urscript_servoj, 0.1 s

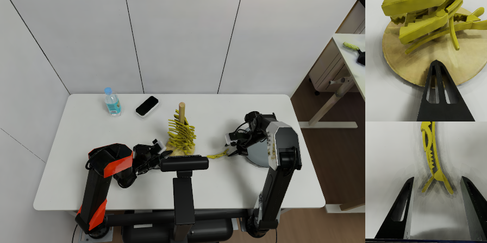R joints 3 109 -71 51 37 -98, 286 -231 35, -7 59 -80, 99 13 1, 45. L joints -43 118 -18 -82 -12 8, 285 36 15, 54 -76 -37, -82 -57 -2, 0. Camera -151 5 953, 54 -2 -84, -1 -100 2
servoj([0.0467, 1.9074, -1.2473, 0.8932, 0.6376, -1.7085]) # right
rq_move(133) # right
servoj([-0.7571, 2.0582, -0.3114, -1.4324, -0.2081, 0.1382]) # left
rq_move(255) # left

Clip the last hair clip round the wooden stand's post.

servoj([0.0207, 1.9212, -1.2426, 0.8952, 0.6535, -1.7263]) # right
rq_move(131) # right
servoj([-0.7528, 2.0771, -0.2973, -1.3911, -0.2065, 0.1413]) # left
